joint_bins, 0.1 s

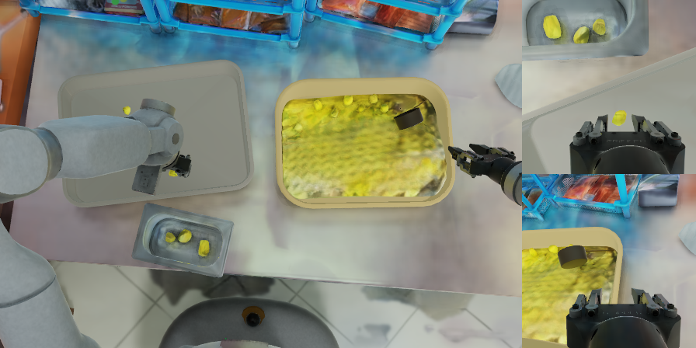R joints -100 -24 29 100 111 -19 -11, 492 -397 103, 50 31 -81, 23 -95 -22, 46. L joints 126 70 -49 -104 14 -25 22, 418 182 20, -1 0 -100, 18 98 0, 38. Camera 154 -21 1353, 20 1 -98, 7 -100 0

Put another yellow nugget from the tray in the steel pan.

128 128 128 128 128 128 128 116 128 128 128 128 128 128 128 82
